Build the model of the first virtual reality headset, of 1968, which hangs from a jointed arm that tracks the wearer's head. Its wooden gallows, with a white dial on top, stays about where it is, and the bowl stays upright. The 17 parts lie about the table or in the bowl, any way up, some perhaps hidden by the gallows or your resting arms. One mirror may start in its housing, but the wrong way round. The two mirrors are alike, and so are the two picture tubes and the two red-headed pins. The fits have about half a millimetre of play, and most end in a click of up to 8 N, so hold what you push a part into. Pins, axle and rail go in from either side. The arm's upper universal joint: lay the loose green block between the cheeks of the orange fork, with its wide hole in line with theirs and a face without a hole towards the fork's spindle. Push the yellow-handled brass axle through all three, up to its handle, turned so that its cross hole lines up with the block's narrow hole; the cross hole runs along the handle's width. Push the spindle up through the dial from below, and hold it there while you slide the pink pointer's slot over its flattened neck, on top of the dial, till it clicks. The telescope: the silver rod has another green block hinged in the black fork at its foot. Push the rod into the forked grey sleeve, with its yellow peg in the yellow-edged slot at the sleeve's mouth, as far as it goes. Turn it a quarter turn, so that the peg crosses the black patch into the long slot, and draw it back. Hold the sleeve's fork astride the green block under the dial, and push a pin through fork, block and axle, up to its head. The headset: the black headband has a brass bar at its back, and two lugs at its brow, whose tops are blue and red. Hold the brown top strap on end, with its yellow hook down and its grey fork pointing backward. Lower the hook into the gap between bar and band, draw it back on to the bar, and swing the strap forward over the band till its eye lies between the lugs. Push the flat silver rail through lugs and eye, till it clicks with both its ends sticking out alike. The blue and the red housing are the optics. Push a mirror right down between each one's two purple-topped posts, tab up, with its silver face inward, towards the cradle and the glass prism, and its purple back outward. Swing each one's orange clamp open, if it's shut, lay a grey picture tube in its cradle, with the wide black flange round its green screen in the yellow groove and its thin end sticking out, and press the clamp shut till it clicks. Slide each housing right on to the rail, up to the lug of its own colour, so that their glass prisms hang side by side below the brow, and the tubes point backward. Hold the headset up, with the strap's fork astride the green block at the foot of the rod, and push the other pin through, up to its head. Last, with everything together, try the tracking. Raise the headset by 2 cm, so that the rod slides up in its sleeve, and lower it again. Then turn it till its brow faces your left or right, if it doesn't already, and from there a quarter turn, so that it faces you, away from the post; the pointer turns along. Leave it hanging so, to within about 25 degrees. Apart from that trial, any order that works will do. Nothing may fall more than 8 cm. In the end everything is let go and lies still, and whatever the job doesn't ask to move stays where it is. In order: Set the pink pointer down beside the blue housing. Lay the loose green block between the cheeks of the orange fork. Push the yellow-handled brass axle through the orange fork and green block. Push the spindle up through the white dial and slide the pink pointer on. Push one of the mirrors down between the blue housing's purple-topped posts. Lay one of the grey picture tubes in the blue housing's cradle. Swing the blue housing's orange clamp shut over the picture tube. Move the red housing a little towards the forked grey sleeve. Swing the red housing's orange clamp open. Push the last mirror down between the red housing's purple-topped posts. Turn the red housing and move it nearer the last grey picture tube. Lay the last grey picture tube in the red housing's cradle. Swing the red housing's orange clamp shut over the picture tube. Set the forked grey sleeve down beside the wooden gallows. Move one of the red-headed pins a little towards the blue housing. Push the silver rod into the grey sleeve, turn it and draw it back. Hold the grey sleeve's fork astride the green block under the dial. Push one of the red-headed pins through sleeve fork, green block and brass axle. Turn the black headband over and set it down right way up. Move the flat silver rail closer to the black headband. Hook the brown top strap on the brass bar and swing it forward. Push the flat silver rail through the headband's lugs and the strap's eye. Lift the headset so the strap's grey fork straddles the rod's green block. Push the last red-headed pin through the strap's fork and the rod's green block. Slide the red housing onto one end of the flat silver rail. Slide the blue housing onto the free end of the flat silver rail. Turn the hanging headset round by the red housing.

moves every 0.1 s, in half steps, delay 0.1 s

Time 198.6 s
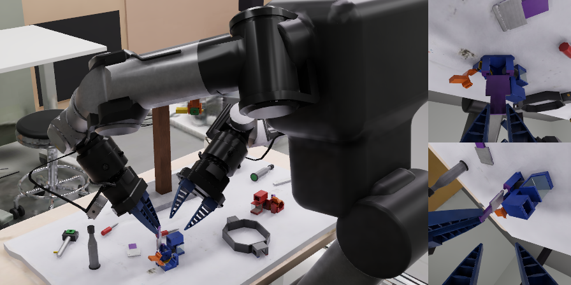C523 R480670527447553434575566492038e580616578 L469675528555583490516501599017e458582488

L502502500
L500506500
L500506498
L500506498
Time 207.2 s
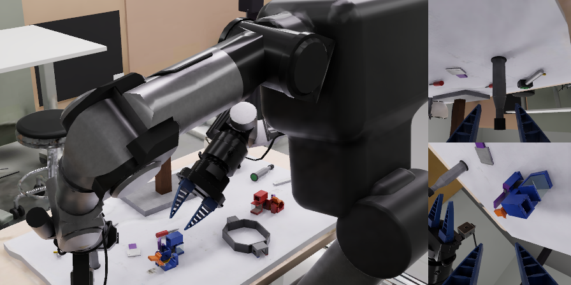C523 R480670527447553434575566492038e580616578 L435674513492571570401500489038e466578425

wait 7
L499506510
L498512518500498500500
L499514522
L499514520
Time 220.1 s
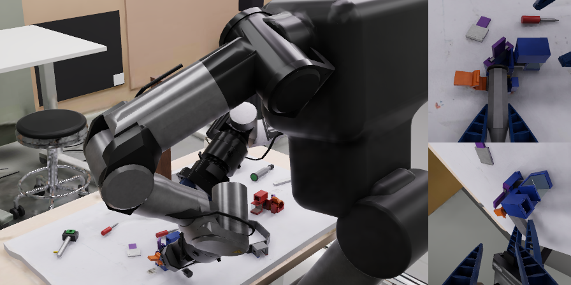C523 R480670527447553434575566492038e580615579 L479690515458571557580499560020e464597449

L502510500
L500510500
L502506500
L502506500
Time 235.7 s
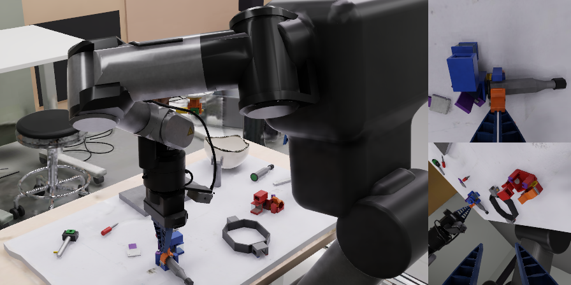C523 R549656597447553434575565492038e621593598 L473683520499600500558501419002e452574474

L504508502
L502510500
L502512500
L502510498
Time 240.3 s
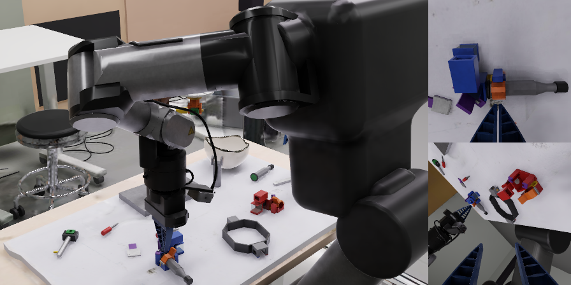C523 R549656597447553434575565492038e621593598 L473683520499600501558501418002e452574474

L504508502
L502508500
L502508502
L502508500
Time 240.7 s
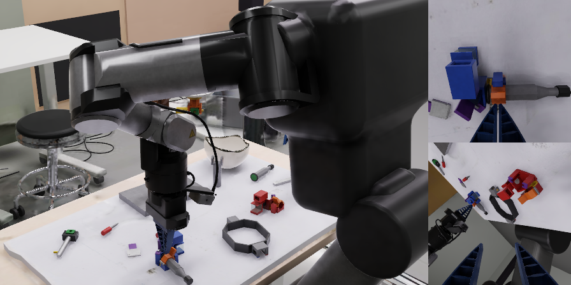C523 R549656597447553434575565492038e621593598 L474685520499600501558501418002e452575475

L502506500
L500506500
L500506500
L502506500
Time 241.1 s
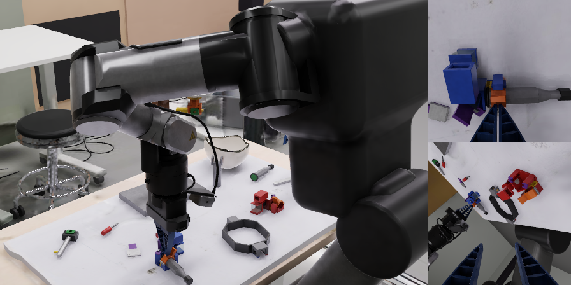C523 R549656597447553434575565492038e621593598 L474686520499600501558501419002e453576475

L502506500
L502506500
L500506500
L500506500
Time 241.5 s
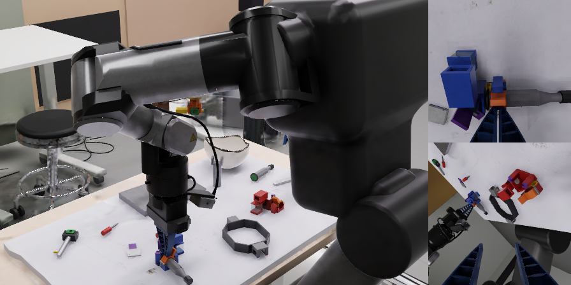C523 R549656597447553434575565492038e621593598 L474687521499600501558501418002e452576475

L502508500
L500500500
hold
L500498500
hold
L500462500
L500424500
L497442508
L499478508
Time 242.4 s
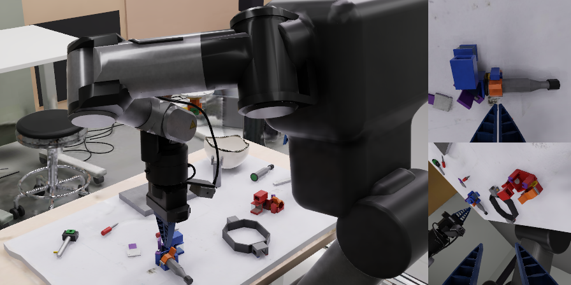C523 R549656597447553434575565492038e621593598 L474678520499600500558501419002e451572474

hold
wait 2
L500458502
L500418500
L497440506502500502539
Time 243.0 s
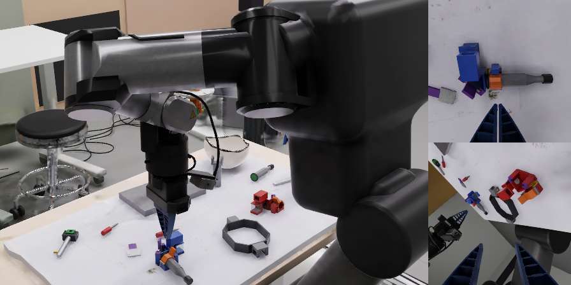C523 R549656597447553434575565492038e621593598 L474670520499600500558500419002e451568473

L497480506502500500539
L500500502500502500525
L500500502500500500506
hold
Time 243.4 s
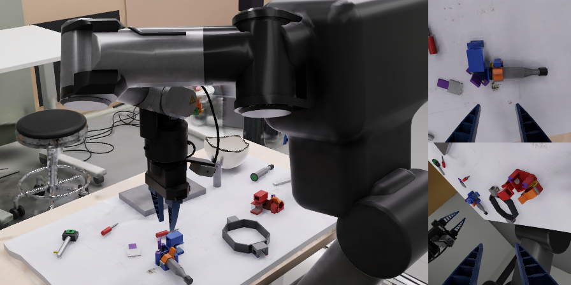C523 R549656597447553434575565492038e621593598 L474667520499600500558501418039e450565472

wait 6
L513506508502502496500e500508502
L547522526506506483500e503528506
L596540551513508463500e509556511
L635548576521506448500e517582512
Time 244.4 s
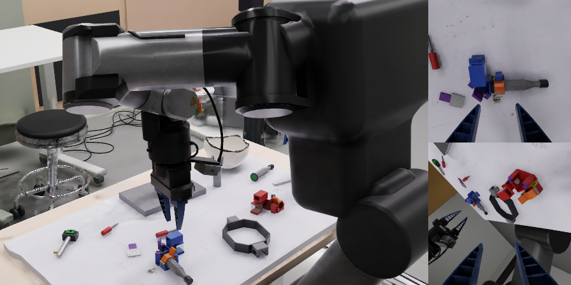C523 R549656597447553434575565492038e621593598 L484671527512599506554498416039e452571473

L657542599530500441500e527602510
L659528615536492438500e540614503
L643514625542484439500e553618495
L608504629543472447500e562612488
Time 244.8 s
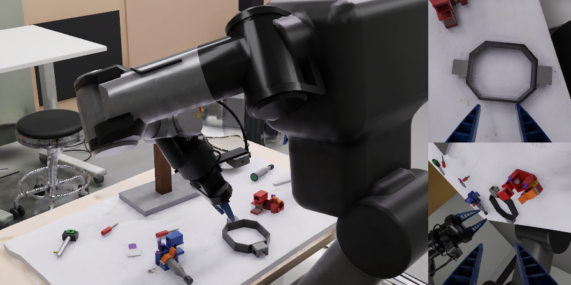C523 R549656597447553434575565492038e621593598 L515676551551580532555498417039e459591474

L570500618538464456500e567600484
L534500597531462466500e565582482
L509506568519466476500e553560483
L499508536510478487500e534536488
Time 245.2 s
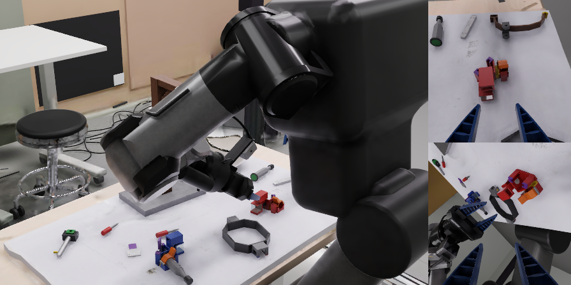C523 R549656597447553434575565492038e621593598 L524676571557557559572501430039e469606472

L500504512505490495500e515514494
hold
L502502496
L502502496
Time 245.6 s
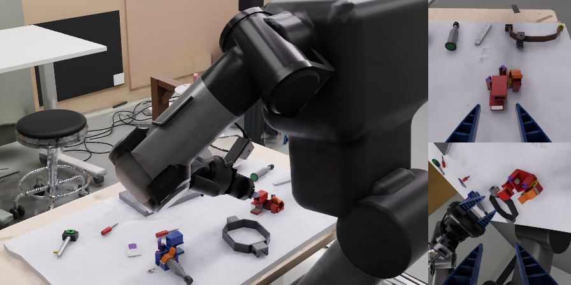C523 R549656597447553434575565492038e621593598 L524676575554553565577501436039e473610471

L502502496
L502502496
hold
hold
hold
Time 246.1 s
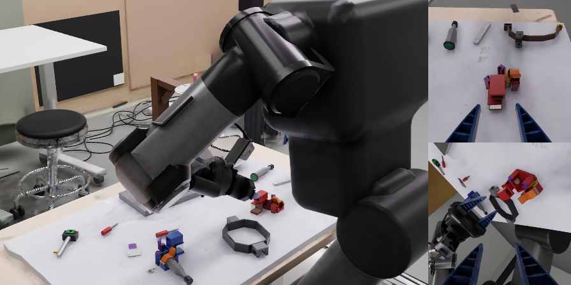C523 R549656597447553434575566492038e621593598 L524677574554553565577500436039e473611472

hold
L505506507
L510512513
L514514518
L510512517
L508510515
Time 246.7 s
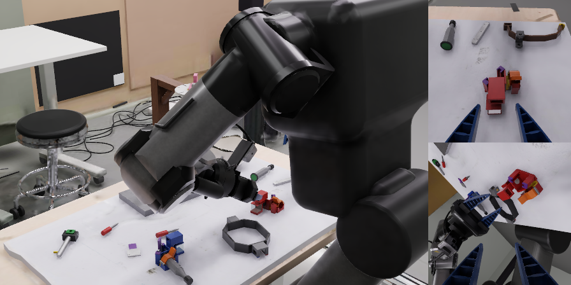C523 R549656597447553434575566492038e621593598 L526679577554553565577500436039e475612474

L506508513
L505504511
L505504511
L505506511
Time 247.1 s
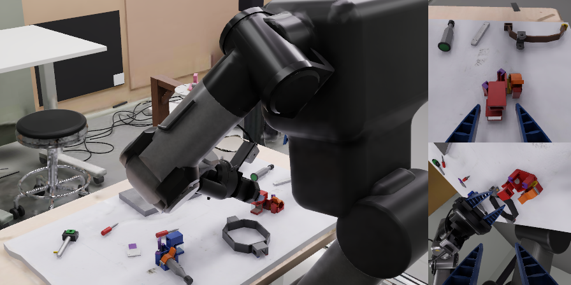C523 R549656597447553434575566492038e621593598 L527681579554553565577500436039e477613476

L507506511
L505506509
L505504509
L503504508
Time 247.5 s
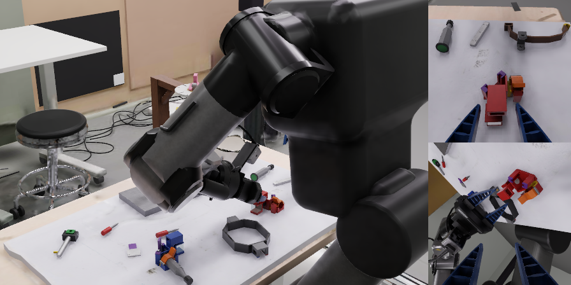C523 R549656597447553434575566492038e621593598 L529682580554553565577500436039e478614477

L505504509
L503504506
L503502508
L503504508
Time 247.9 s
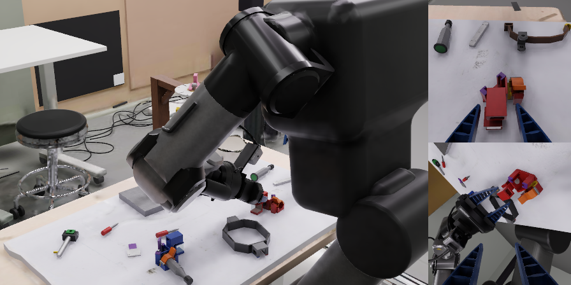C523 R549656597447553434575566492038e621593598 L530683581554553565577500436039e479614479

L505504509
L503504508
L503504510
L503504510
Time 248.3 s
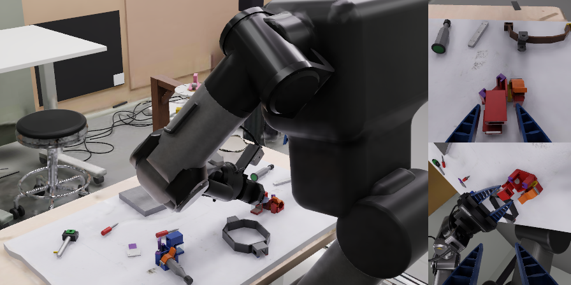C523 R549656597447553434575566492038e621593598 L531684582554553565577500436039e480615480

L503502508
L499500506500500500461
L498498504500500500461
L498498504500500500475
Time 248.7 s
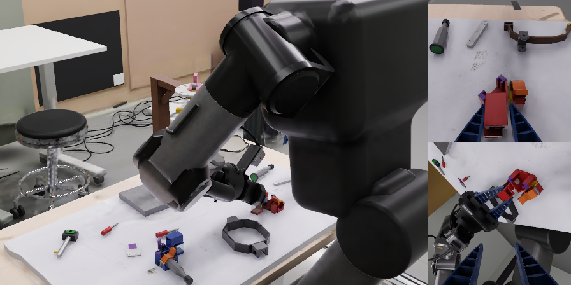C523 R549656597447553434575566492038e621593598 L531684583555553565576500436022e481615481

L498498504500500500479
L498498504500500500479
L499498504500500500479
hold
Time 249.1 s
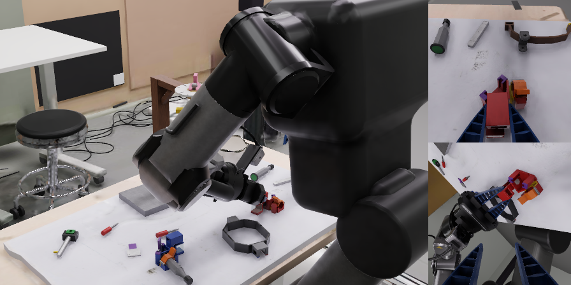C523 R549656597447553434575566492038e621593598 L531684583555553565576500436022e481615481

hold
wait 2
L491474493
L484448486500496500490
L478460499502488502490
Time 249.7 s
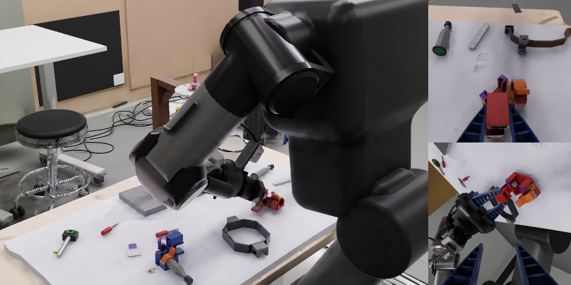C523 R549656597447553434575566492038e621593598 L529679582553553566578499438022e479614480

L484482512502480502490
L490492513502482502490
L492496513502482502490
L490500517500478500490
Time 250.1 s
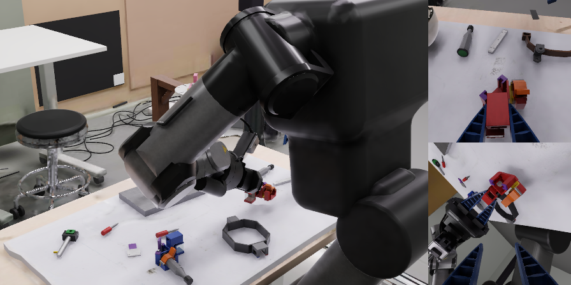C523 R549656597447553434575566492038e621593598 L526677585544554572585500448022e476612477

L492498519502478498490
L495498511500486498490
L497502510500488498490
L494500513502486500490
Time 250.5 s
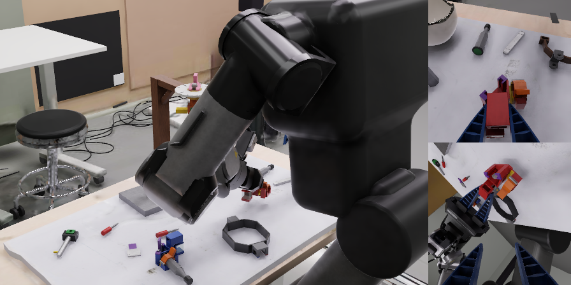C523 R549656597447553434575566492038e621593598 L524677588534554577591501459022e485619473

L495504511500486500490
L493502511500486498490
L495500509500488498490
L498508504500492500490
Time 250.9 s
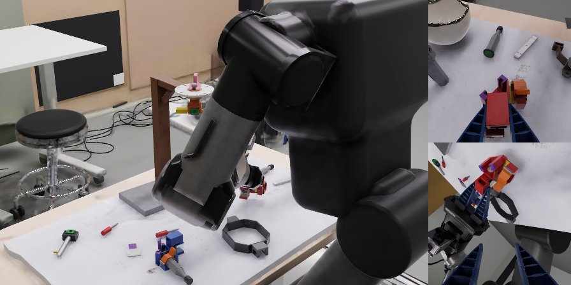C523 R549656597447553434575566492038e621593598 L522677591526553581595501469022e492623472

L500510502
L498512500
L498510500500498500490
L502510500
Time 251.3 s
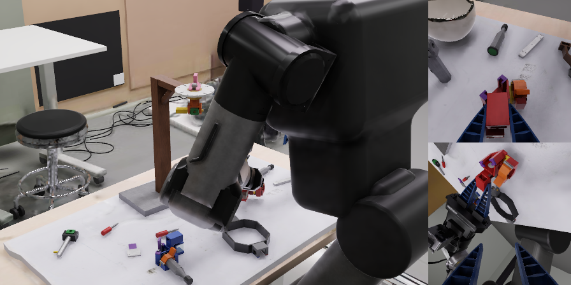C523 R549656597447553434575566492038e621593598 L521679591524553581596501471022e495624472

L502510502500498500490
L500512500500496500490
L500510500e496498503
L500510500e489496505
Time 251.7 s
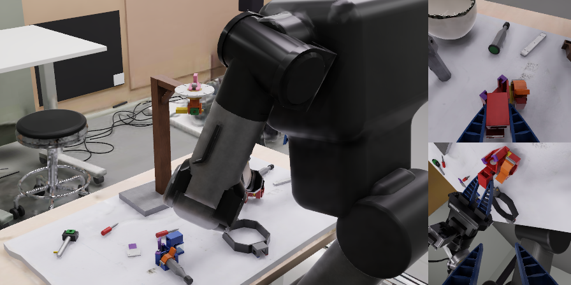C523 R549656597447553434575566492038e621593598 L521681592523553582596500473022e496624473

L500510500
L500510502500498500490
L502510502
L502506500
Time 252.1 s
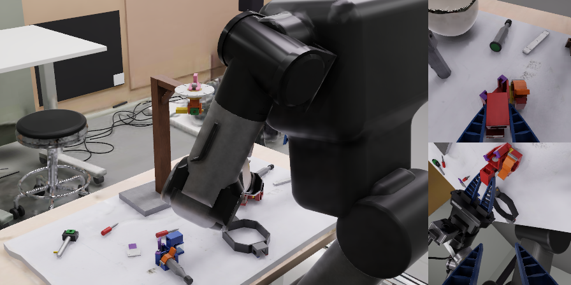C523 R549656597447553434575566492038e621593598 L521683593522553582597500474022e495624474

L500504498
hold
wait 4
L502504498
L502508498
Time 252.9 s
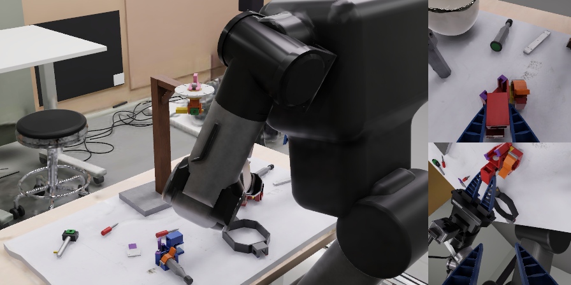C523 R549656597447553434575565492038e621593598 L521683592522553582597501474022e495624474

L502508498
L500508500
L500504500
hold
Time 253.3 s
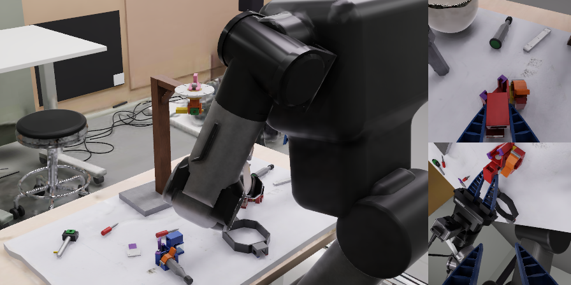C523 R549656597447553434575565492038e621593598 L521684592522553582597500474022e496624474

hold
hold
R490508497505502491467 L500502500500500502514
R482516496508506481467 L500502500500500502512
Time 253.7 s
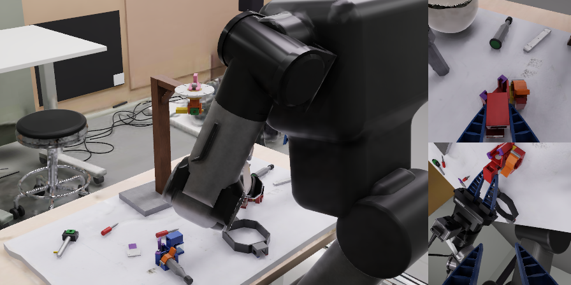C523 R549657597447555435577563492025e621592598 L521684592522553582597501474023e496624474

R481518492508504481481 L500500500498500500510
R487516490506504485500 L495494491
R487512492506504487500 L492484483
R489512495506502487500 L491484477
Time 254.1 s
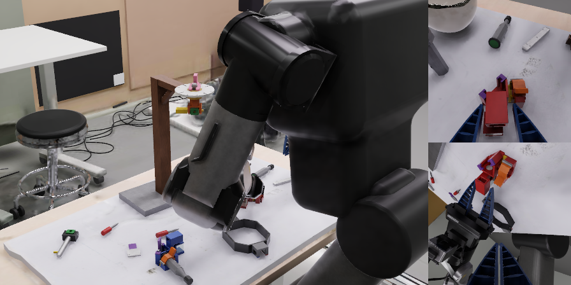C523 R545660596452565440584553491002e622590599 L521683591522553582596500474033e495624472

R488510496505502489500 L491486475
R486510496505502489500 L493484475
R492506497505502493500 L494490481
R490506497505502493500 L494488483500498500507
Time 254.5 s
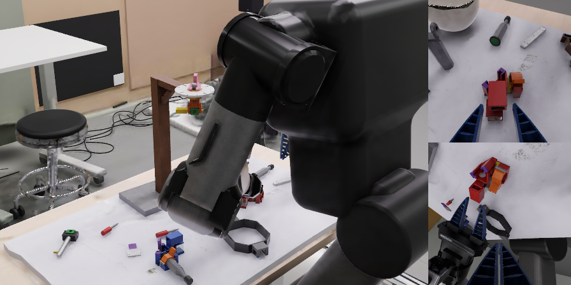C523 R544662595456570443588547491002e621590600 L520681586522553582596500474033e494624467

R490510497505504489500 L493486479500498500507
R487510494505502489500 L493484475e487494472
R486510496505502491500 L491484475e487494472
R486510496505502491500 L495484475
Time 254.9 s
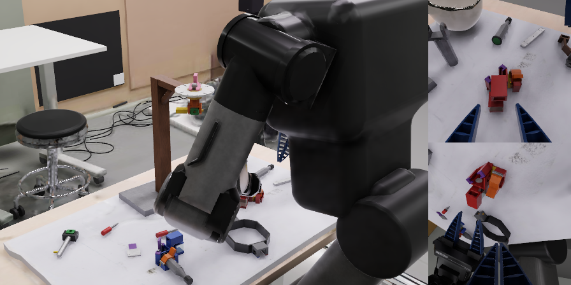C523 R542664595461575447591541490002e620589600 L518678582521553582597500475039e493623463

R489508495505502493500 L496488483
R485510492505504489500 L497496492
R481516492508506483500
R475516491510506481500
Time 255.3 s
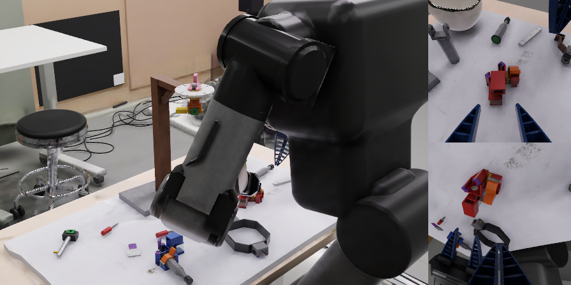C523 R540667594466581452594532488002e617589602 L518676579522553582597500474039e492622460

R475516491510504483500
R477514491510504485500
R481514492508504487500
R483512492507504489500
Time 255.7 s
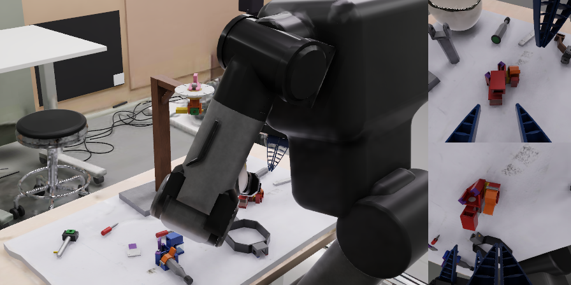C523 R536671593475588460597520485002e611589603 L518676579522553582597500474039e492622459

R485510492505504489500
R485508490505502491500
R487508492507502491500
R489508493505504491500
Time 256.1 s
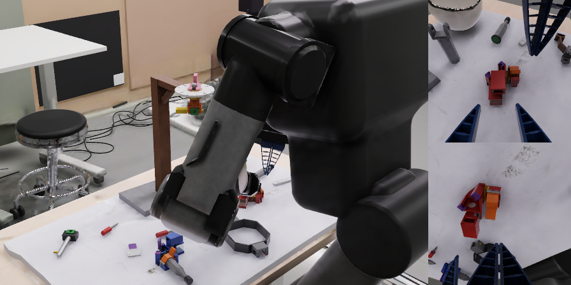C523 R533673592481592465597513482002e607590604 L518676579521553582597500474039e492622459

R489508495505502493500
R490508497505502495500
R493504495503502494500
R493504495503502494500
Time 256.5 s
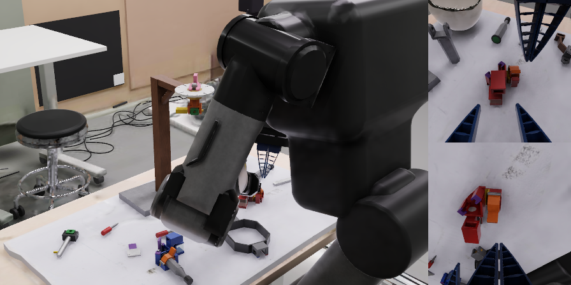C523 R532674592484593468597509480002e604591604 L518676579521553582597500474039e492622459

R490506497503502494500
R493506495503502494500
R493506495505502495500
R493506495505502495500
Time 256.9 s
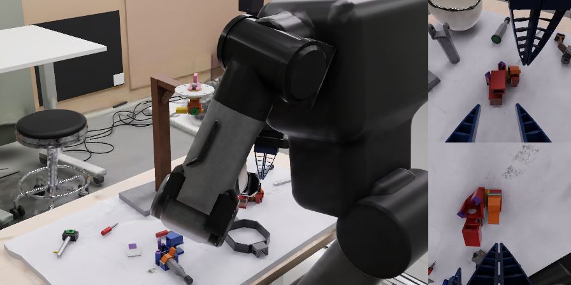C523 R531676592488595471597505477002e600592604 L518676579521553582597500474039e492622459

R491506495503502494500
R491506495503502494500
R490506497505502493500
R492506497505502493500
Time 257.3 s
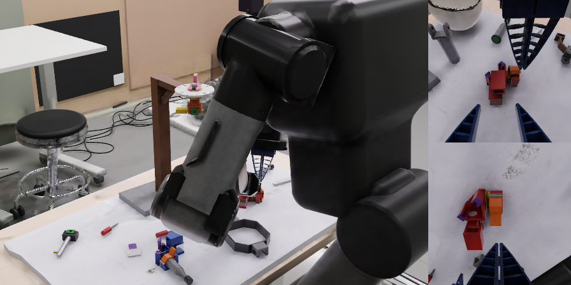C523 R529677591492596474597501475002e597592604 L518676579521553582597500474039e492622459

R492504497
R496502498
hold
hold
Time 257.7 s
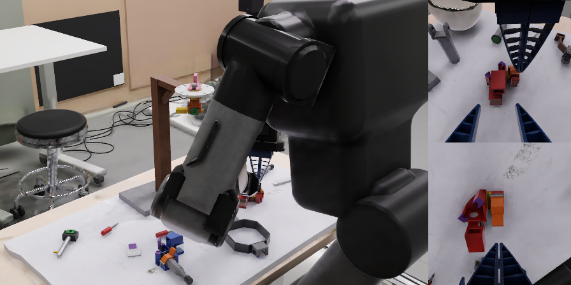C523 R528678591493597475597500475002e595593603 L518676579521553582597500474039e492623460

hold
L503506510
L504512519
L507512523
L508512519
L508510517
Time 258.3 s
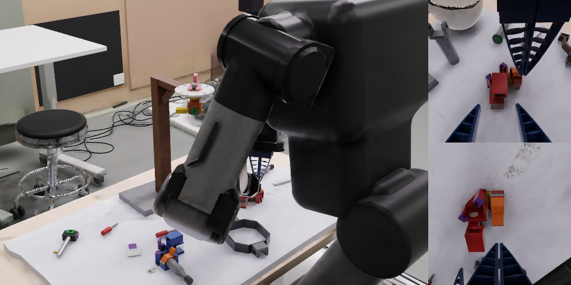C523 R528678590494597475597500475002e595593603 L518679583521554582597500475039e493623463

L506508517
L507504511
L505506511
L507508511
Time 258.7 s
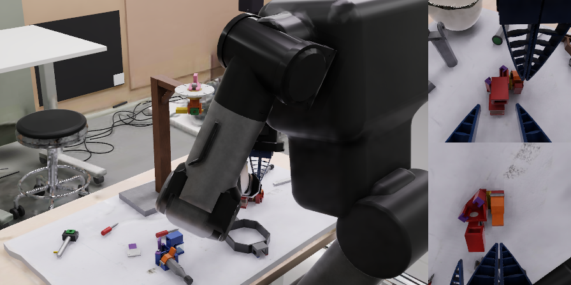C523 R528678590494597475597500475002e595593603 L519680585521554582597500475039e493623465

L506506513
L507504511
L505504511
L505506511
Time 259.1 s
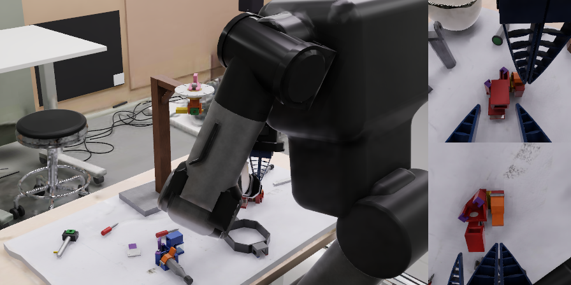C523 R528678590494597475597500475002e595593603 L519681587521554582597500475039e494624468

L505504511
L505504507
L507504507
L507504509
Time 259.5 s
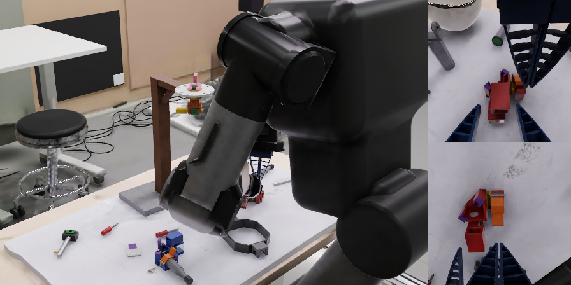C523 R528678590494597475597500475002e595593603 L520682588521554582597500475039e494624470

L507502511
L505504511e492496513
L505506509e490496513
L503506508
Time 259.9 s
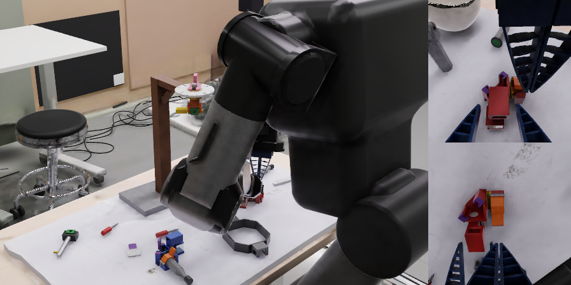C523 R528678590494597475597500475002e595593603 L520683590521553582597500475039e494624472

L501506506
L503502504502500498461
L504500502500500498461
L504500501500502500475
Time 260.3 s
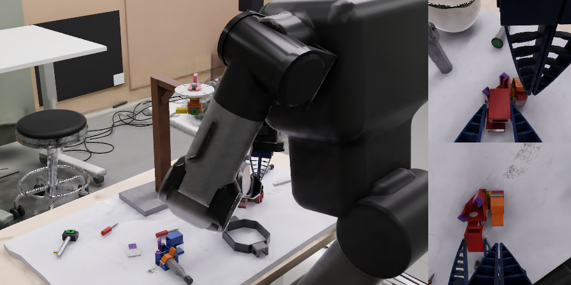C523 R528678590494597475597500475002e595593603 L520684591521553582597500475022e494623473

L504502501500502500479
L502502500500500500479
L500500500500500500479
hold
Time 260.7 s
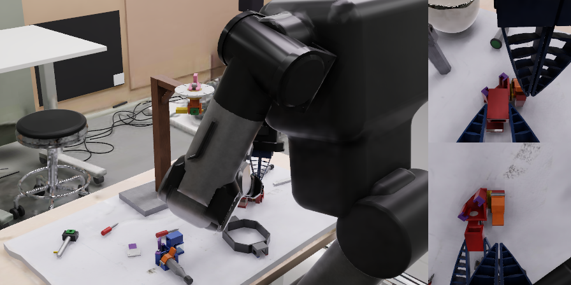C523 R528678590494597475597500475002e595593603 L521684591522553582597500475022e494623473

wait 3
R500512502
R500524502500502500500
R500530502500504500500
R502524500
